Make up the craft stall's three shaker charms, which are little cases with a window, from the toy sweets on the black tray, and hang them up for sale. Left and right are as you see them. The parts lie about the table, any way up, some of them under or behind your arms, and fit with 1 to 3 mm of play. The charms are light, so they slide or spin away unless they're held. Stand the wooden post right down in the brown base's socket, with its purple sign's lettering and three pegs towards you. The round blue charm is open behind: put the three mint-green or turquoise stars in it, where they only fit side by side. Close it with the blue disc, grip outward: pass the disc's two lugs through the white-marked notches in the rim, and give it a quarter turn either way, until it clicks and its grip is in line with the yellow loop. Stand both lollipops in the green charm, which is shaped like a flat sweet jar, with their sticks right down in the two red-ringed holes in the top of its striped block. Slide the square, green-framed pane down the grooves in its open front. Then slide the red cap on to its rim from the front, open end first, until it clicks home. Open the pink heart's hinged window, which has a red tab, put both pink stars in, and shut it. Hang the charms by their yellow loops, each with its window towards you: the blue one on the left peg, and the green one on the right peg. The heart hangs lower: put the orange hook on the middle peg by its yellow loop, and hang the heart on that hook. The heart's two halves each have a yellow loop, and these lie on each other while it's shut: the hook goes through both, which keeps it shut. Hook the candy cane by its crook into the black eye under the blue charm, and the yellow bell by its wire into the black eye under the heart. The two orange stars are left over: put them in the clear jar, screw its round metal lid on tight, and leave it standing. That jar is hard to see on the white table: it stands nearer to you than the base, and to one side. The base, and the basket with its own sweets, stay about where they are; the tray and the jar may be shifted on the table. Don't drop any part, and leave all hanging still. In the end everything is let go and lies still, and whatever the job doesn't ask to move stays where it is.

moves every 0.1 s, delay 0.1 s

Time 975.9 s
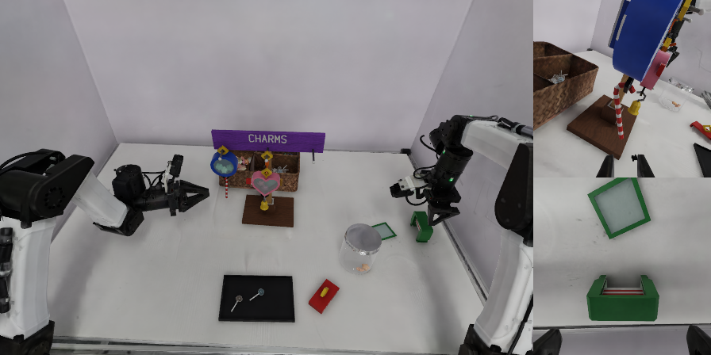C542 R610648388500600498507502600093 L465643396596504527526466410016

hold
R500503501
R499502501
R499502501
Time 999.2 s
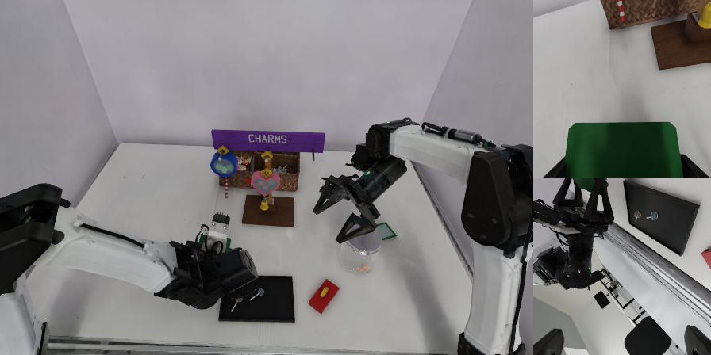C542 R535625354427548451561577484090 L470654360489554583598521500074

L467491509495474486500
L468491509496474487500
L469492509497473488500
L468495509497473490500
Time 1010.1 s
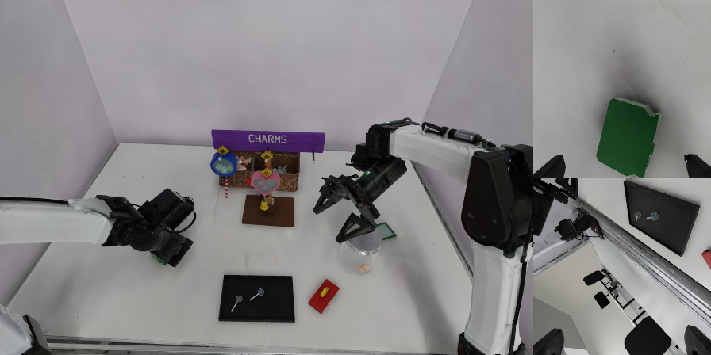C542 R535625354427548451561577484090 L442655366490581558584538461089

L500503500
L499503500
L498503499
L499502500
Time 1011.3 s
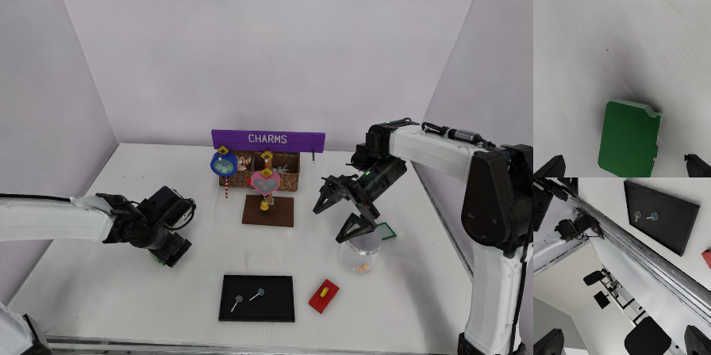C542 R535625354427548451561577484090 L441657367493584553576539449089

L503492500493530506500
L503490499493530506500
L504489500493530506500
L506487501494531505500
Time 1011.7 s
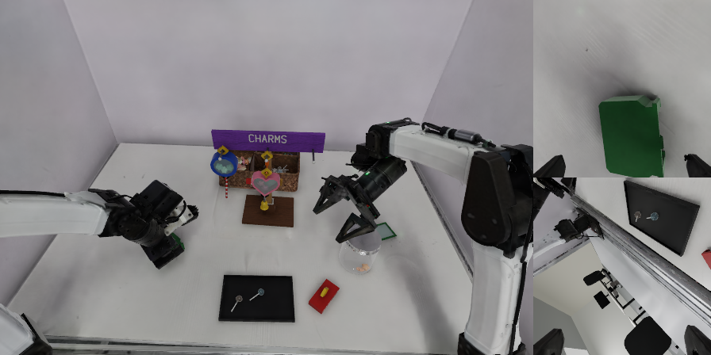C542 R535625354427548451561577484090 L439659366498589545558538428089

L507484503494531504500
L507485503494531505500
L506487502493531505500
L506490500492531506500
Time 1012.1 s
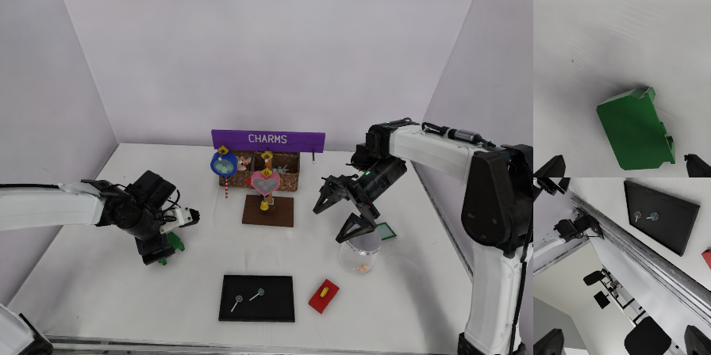C542 R535625354427548451561577484090 L439656368504592540536535414089

L505494499491531506500
L504496498491531507500
L503495497491531507500
L503494497491531506500
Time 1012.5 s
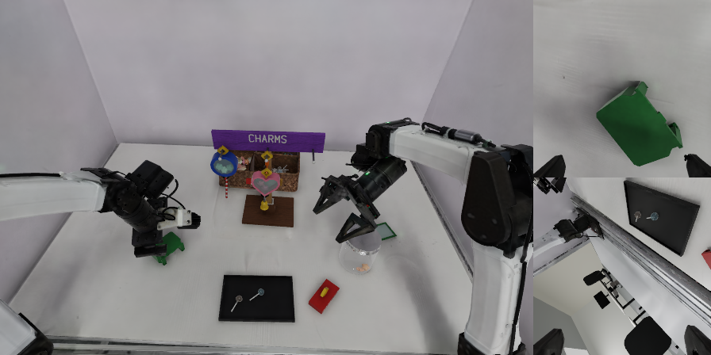C542 R535625354427548451561577484090 L439656368507595530510530405089

L503494497490530506500
L502494497490530506500
L502495496489530506500
L501495495489530506500
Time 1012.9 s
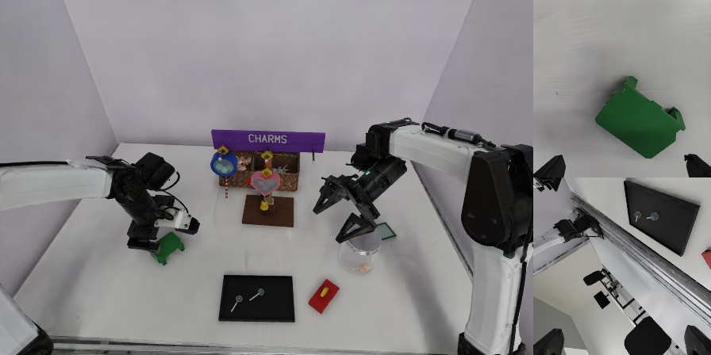C542 R535625354427548451561577484090 L438655369506598521484522404089

L500495494489530506500
L500495494489530506500
L499494493489530506500
L499494493489530506500
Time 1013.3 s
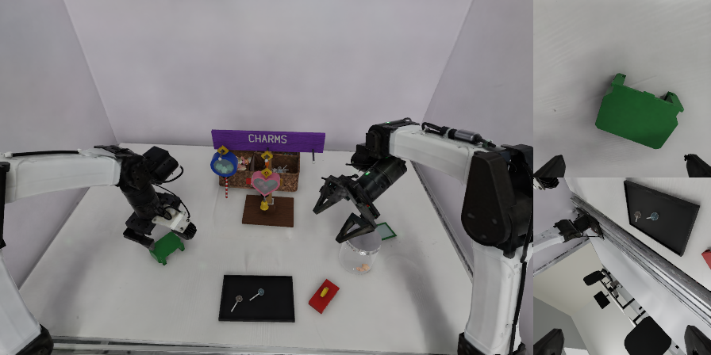C542 R535625354427548451561577484090 L438655371504599512458512410089

L498494492488530507500
L499495492490522505500
L499495491492515503500
L499495491495508501500
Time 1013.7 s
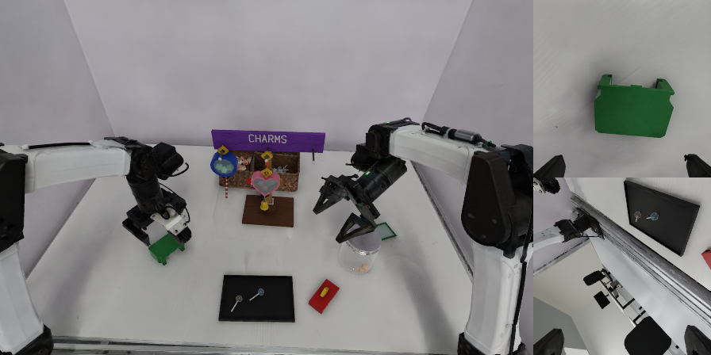C542 R535625354427548451561577484090 L438655371500600505441504420089

L499495492496505500500
L500494494497503499500
L501494495497502499500
L501494496498502499500
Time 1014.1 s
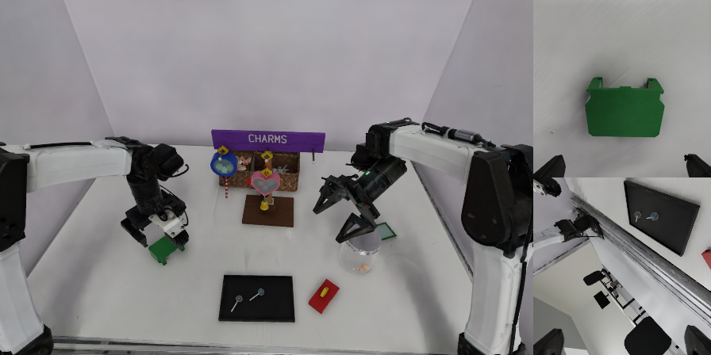C542 R535625354427548451561577484090 L437655369499600502437501422089

L502495498
L501498498
L501499499
hold
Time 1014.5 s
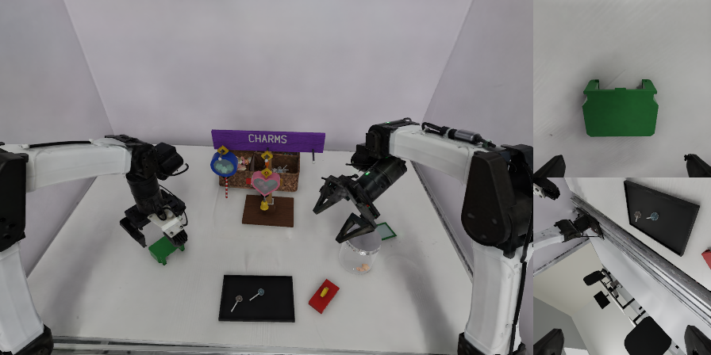C542 R535625354427548451561577484090 L437654368500600500436500424089

hold
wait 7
L502508500
L504517499
L503522499
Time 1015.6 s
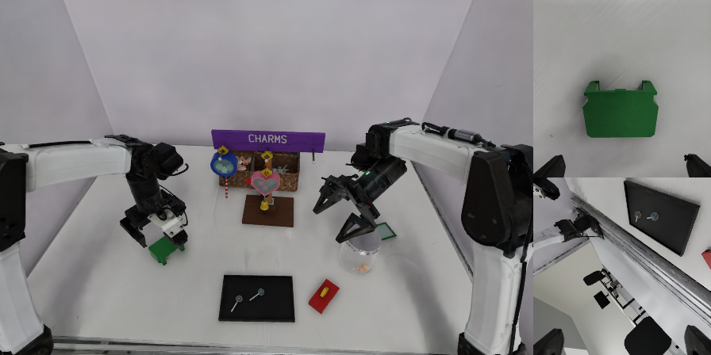C542 R535625354427548451561577484090 L438654369501600501436502424089

L502527496
L500528496
L500529496
L500529496
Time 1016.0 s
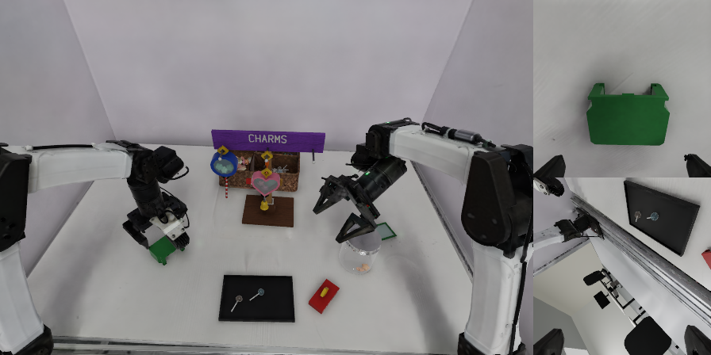C542 R535625354427548451561577484090 L438658370502600504436504424089

L499530494497500502500
L499527494497500502500
L499526494497500502500
L500525495497500502500
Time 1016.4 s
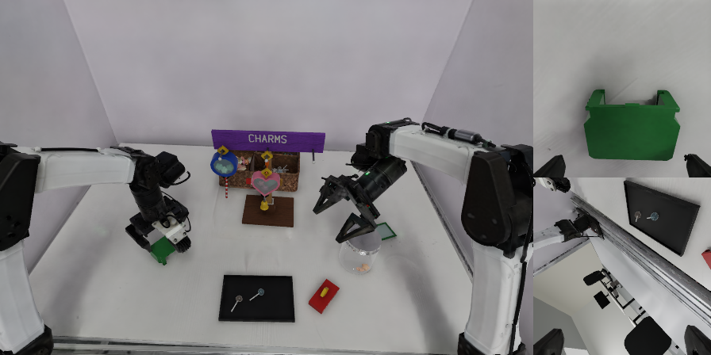C542 R535625354427548451561577484090 L439662370502600504436504424089

L500525495497500502500
L500524494496500502500
L499522492496500502500
L498519491496500502500
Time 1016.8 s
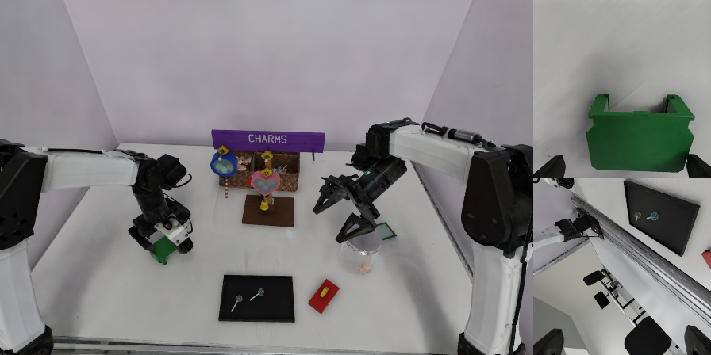C542 R535625354427548451561577484090 L439664371502600505436505424089

L498517491496500502500
L498516490496500502500
L497516490496500502500
L497517490496500502500
L497516489495500503500
L497516489496500503500
L497516489496500502500
L497516489496500502500
L497516489496500502500
L497516489495500503500
L497516490495500503500
L497516490495500503500
L497516490495500503500
L497516490495500503500
L497516490495500503500
L497516490495500503500
L497516490495500503500
L497516489495500503500
L497516490495500503500
L497516490495500503500
L497516490495500503500
L497516490495500503480
L497516489495500503480
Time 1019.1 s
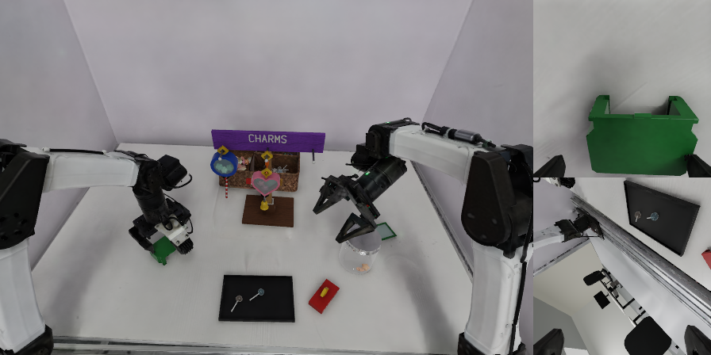C542 R535625354427548451561577484090 L439664371501600504436504424082

L499515492496500502487
L503514496
L503514496
L503514496
L503504496
L503494496
L503484496
L503474497
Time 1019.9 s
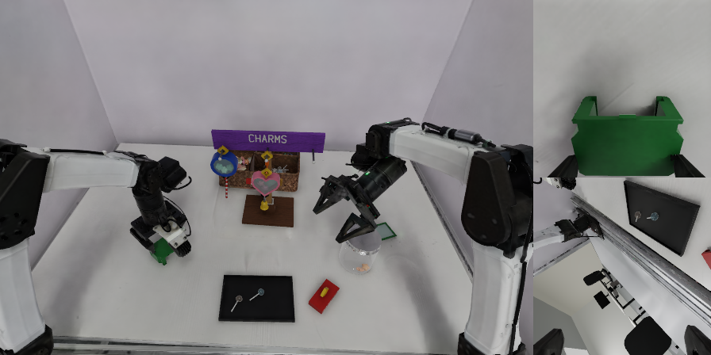C542 R535625354427548451561577484090 L438665370500600502435501424070

L503475498
L504478500
L503484499
L503485499
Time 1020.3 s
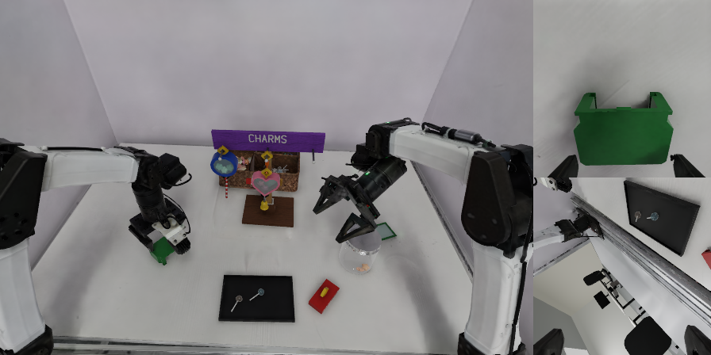C542 R535625354427548451561577484090 L438662369499600499436499424070

L504485501
L505485502
L505486502503500498500
L503489502503500498500
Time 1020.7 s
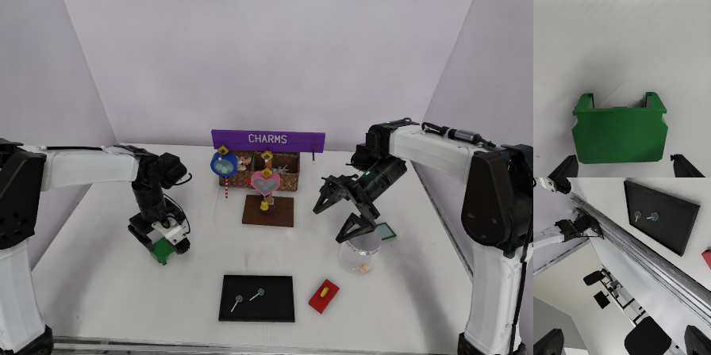C542 R535625354427548451561577484090 L438660369499600500435499424070

L501494501
hold
L500502500
L500503500
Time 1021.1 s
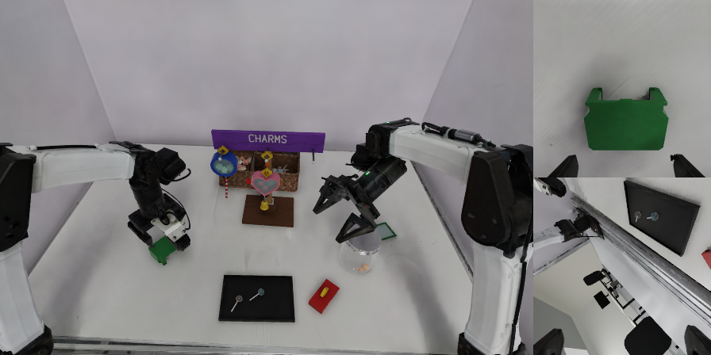C542 R535625354427548451561577484090 L439658369501600502435502424070

L500503501
L500503501
L500502500
L500502501
L500502500
L500502500
L500502500
L500502500499500500523
L500502500499500500523
L500502500499500500515
L500502501
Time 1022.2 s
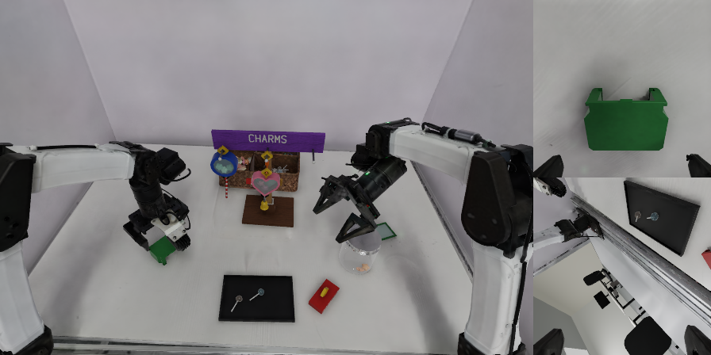C542 R535625354427548451561577484090 L439658369501600502435502424092

L499502501
hold
L499504500
L499506500
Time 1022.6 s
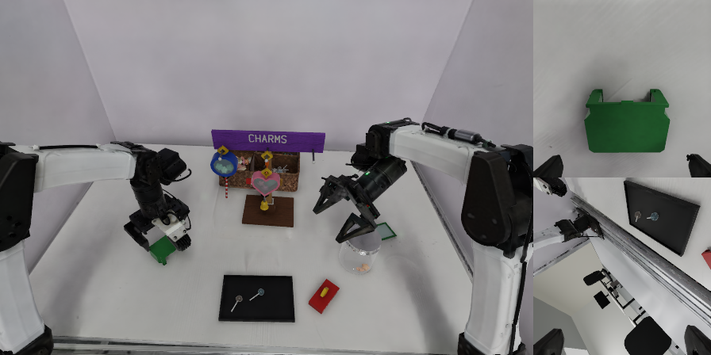C542 R535625354427548451561577484090 L439658369501600501435501424092

L499509500
L497511501500499500500
L497510501
L497512499
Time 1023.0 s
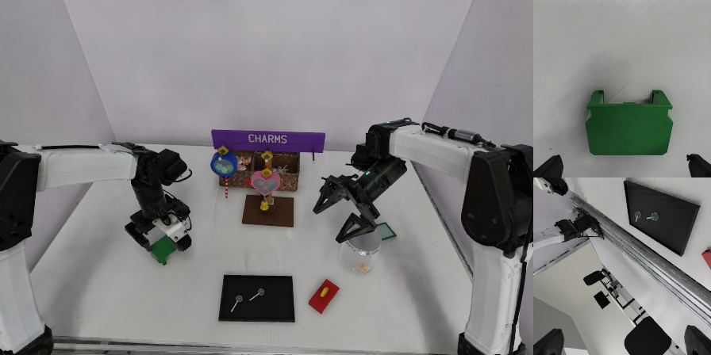C542 R535625354427548451561577484090 L439659370501600501435502424092

L496514498
L496514496
L495513495
L495511494
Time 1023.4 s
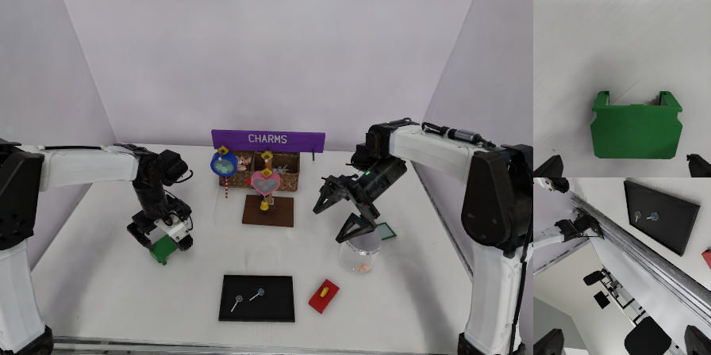C542 R535625354427548451561577484090 L440661371501600502435503424092

L495509495
L495509494
L494509494
L495508495
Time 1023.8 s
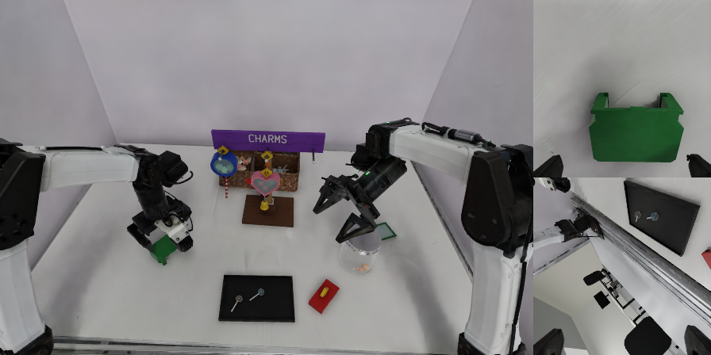C542 R535625354427548451561577484090 L439662370501600502435502424092

L497504498
hold
hold
hold
